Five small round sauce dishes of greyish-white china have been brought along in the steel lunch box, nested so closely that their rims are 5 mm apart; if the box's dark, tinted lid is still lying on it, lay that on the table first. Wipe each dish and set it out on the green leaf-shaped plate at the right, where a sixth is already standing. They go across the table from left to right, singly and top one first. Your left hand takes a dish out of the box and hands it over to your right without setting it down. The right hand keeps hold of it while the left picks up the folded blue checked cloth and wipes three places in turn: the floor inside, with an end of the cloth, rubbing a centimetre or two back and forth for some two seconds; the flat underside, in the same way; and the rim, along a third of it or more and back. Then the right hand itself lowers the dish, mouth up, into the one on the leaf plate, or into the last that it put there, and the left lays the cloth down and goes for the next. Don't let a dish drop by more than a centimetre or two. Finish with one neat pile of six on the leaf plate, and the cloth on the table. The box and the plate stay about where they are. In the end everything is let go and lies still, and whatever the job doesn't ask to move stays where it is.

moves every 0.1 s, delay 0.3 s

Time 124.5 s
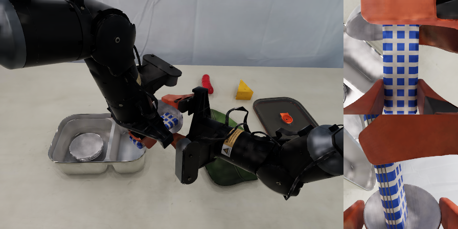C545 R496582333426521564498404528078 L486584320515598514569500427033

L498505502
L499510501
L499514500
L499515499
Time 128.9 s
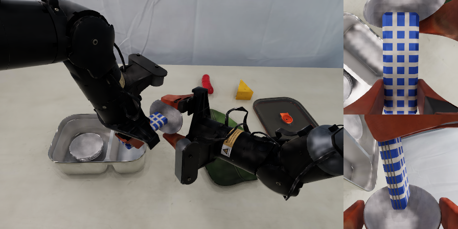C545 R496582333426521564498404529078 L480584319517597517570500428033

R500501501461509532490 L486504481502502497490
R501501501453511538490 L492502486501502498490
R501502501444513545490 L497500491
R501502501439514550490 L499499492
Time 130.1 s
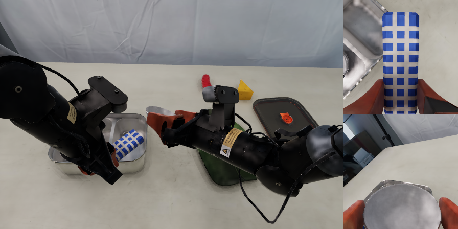C545 R494581332424519562559560554078 L470587309523595522569500428033

R503505501479506515490 L518498514
R503505501487504508490 L521498518
R503506502494503503490 L519499516
R503506502497502500490 L516499514
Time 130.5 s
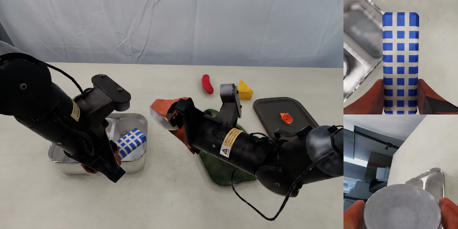C545 R494580333424518562534593514078 L472587311524595522569500427033

R503505501 L511500509
R503505501 L508500506
R503506501 L504501503
R502505501 L502501501
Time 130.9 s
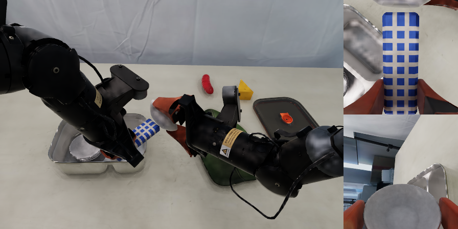C545 R494580333424518562528596507078 L478586316524595522568499427033

R502505501 L502501501
R501504500 L502501501
R501503500
R500502500
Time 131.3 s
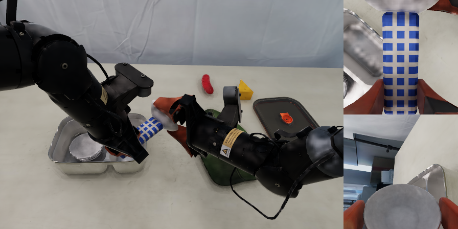C545 R495581333424518563528596507078 L479586317524595521568499427033

R500502500
hold
hold
L501502501
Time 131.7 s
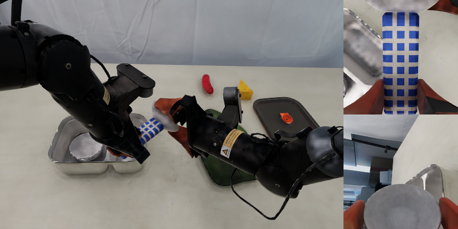C545 R495581333425519563529595506078 L480586317523595521569499427033

L502506501
L503509502
L504511502
L502505501
L500499501
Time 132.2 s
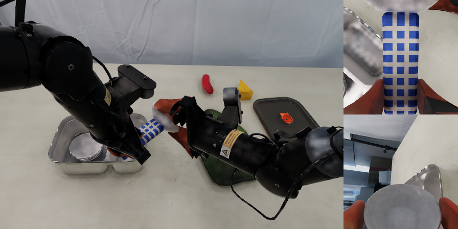C545 R495582333425520563530595506078 L480587317523595520569499427033

L498494500
L497490500
L496487500
L495485500
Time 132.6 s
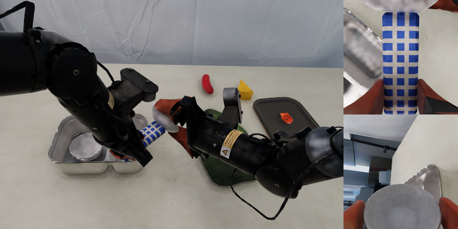C545 R495582333425520563530595506078 L480589317522595520569499427033

L498492501
L499499502
L501504502
L502507502
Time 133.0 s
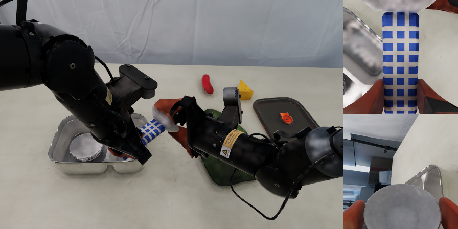C545 R495582333425519563529595506078 L480586316522596520568499427033

L502510503
L503513503
L502506502
L500499501
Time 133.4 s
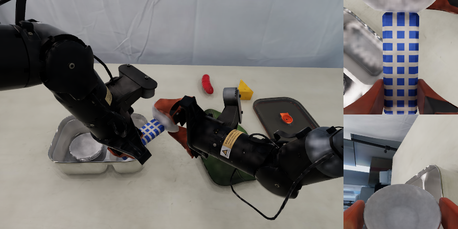C545 R495582333425519563529595506078 L480587316522595520569499427033

L498493501
L497490500
L496487500
L495486500
